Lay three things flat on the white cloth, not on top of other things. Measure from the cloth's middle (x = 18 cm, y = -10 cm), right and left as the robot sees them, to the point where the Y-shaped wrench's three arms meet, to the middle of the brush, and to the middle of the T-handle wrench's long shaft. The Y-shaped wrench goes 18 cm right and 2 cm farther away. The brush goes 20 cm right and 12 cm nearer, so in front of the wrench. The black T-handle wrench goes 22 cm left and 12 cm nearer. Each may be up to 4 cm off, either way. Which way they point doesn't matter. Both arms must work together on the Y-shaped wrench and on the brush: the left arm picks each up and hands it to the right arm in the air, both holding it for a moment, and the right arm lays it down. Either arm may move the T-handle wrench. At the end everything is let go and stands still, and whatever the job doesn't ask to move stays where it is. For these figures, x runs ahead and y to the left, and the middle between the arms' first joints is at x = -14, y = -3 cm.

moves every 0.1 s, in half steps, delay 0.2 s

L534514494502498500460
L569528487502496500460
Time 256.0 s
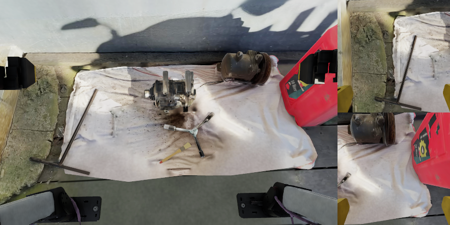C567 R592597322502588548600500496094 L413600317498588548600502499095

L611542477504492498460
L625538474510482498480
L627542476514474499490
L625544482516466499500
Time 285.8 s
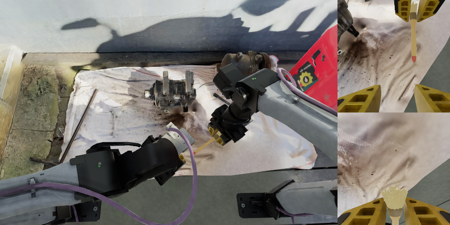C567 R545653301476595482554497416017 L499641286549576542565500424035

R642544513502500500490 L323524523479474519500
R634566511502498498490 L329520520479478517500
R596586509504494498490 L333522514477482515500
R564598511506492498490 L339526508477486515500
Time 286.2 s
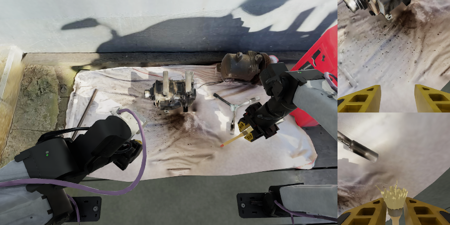C567 R568658303472595484544497410017 L470642294533583546581501441035

R533584512508490498490 L343528506475490513500
R519566517510490498490 L354528505475494511500
R513538521512492497490 L362538505476496507500
R511518517510496496490 L371546510478500503500
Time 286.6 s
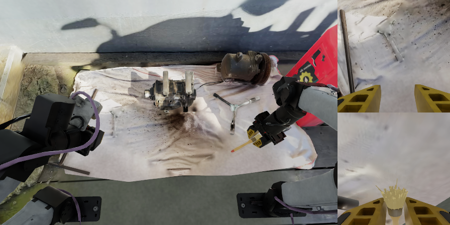C567 R575672302472594481546496411017 L441645300516589543592502460035

R509506510506498496490 L397572513482500501500
R510504504 L417594516486500501500
R508502500 L455604512494504500500
R508502500 L481596515504504498500
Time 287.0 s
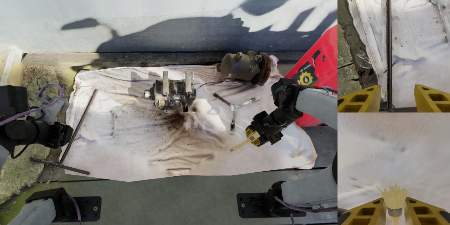C567 R575674304473595485547499412017 L420657300509595529596500471035

R508502498 L495554520510506498500
R506502498 L499518524514504499500
R504502498 L499494526514504499500
L501494516510502496500
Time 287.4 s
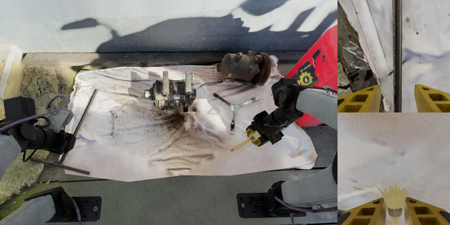C567 R576674305474595485547499412017 L417669300509596526595499470035

L504496508506502494500
L504498504504502494500
L506498500
L506500498
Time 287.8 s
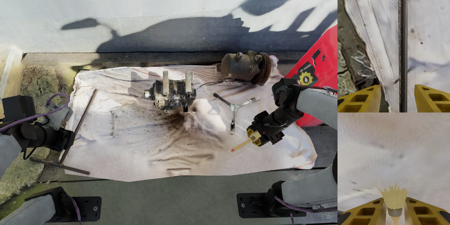C567 R576674305474595485548499412017 L417669302509595530595501470035

L504500498
hold
hold
hold
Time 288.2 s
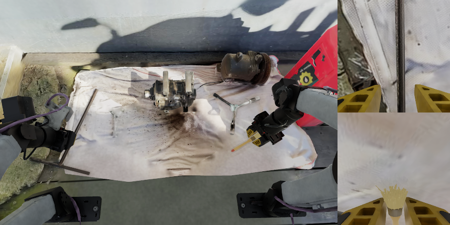C567 R576674304474595485548499412017 L418669302511595530595499469035

hold
hold
hold
R500500500500500500520 L502516498
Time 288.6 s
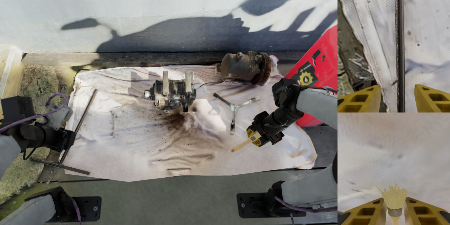C567 R576674304474595485548499412017 L417669302511595531595499469035

R500500500500500500520 L504532496
R500500500500500500517 L506542496498500500493
L506542500498500500493
R500476500 L502534508500500502495
R500452500 L500528510
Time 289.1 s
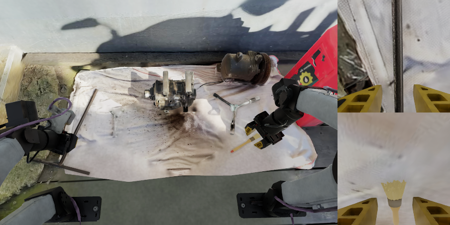C567 R576674304474595485548499412035 L418674300511595529595498469029

R498420498 L500518510
R498392498 L500510508
R495380490 L502506506
R491380476 L502506502
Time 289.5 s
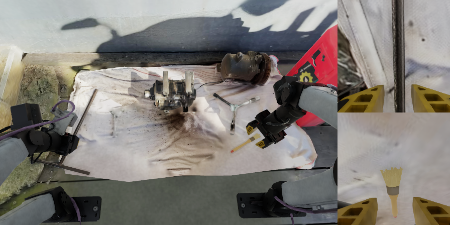C567 R576667305474595485548499412035 L418677301511595530595499469028

R489416471 L502506500
R493450474494500502500 L502506498
R495476478494500502500 L502506498
R495484488 L500504498
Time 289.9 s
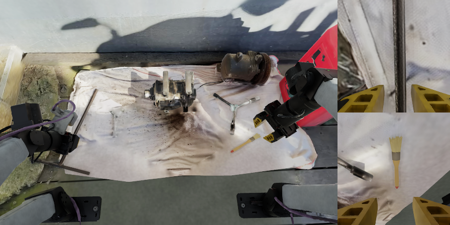C567 R576654304474596486548500412035 L418677302511594531595499468028

R496486494
R496486498
R498486500
R498488502
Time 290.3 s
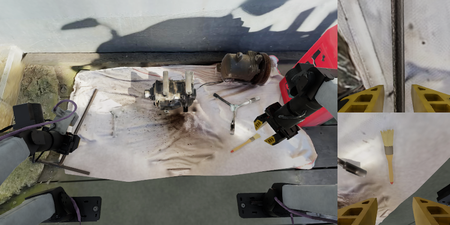C567 R576653302474595483548498412035 L418678302510595530595499469028

R498492504
R498496504
hold
hold
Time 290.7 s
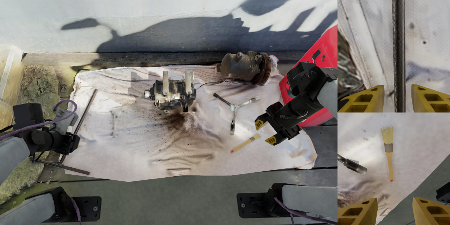C567 R576652302474595485548499412035 L418678301510595530595500469028

hold
L500500500500500500472
L500500500500500500472
L500500500500500500490
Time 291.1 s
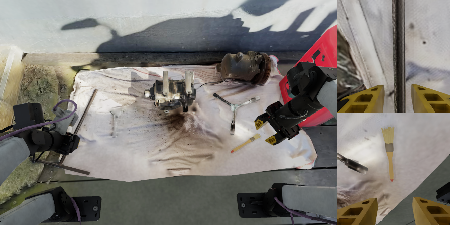C567 R576652302474595485548499412035 L418678301511595530595499469011

L498500500500500500489
L498500500500500500489
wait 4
L500474500500506500490
L500450500500510500490
L496432500500538500490
L494422502504562500490
L496432502506582498490
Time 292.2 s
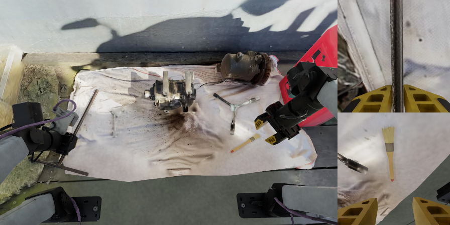C567 R576652302474595485548499412035 L418674300512596527594498465011

L508446492506594496490
L537468486502600492490
L557478487502604492490
L570482493504604490490
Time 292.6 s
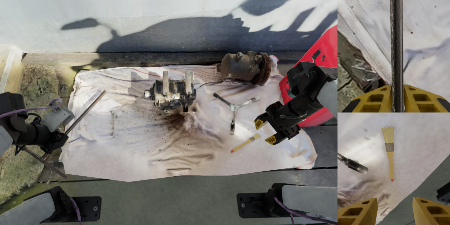C567 R576652302474595485548499412035 L414667300519596521574500433011

L576482500506602490490
L574480502506598490490
L572480502504596490490
L576480500504590490490
